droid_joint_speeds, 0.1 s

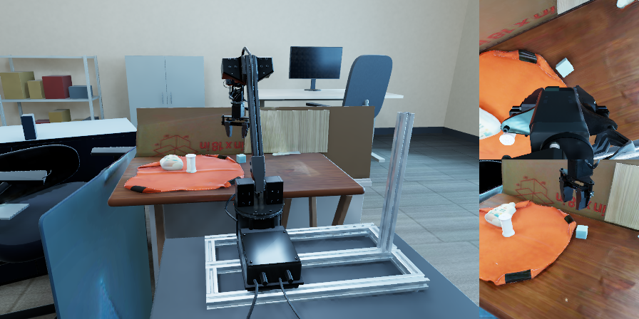R joints 2 25 -14 3 80 21, 388 1 95, 0 0 -100, -37 -93 0, 38. Camera -575 108 316, 95 -11 -30, -12 -99 1

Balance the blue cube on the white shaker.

[-0.05, 0.08, 0.01, 0.01, -0.02, 0.59, 0.19]
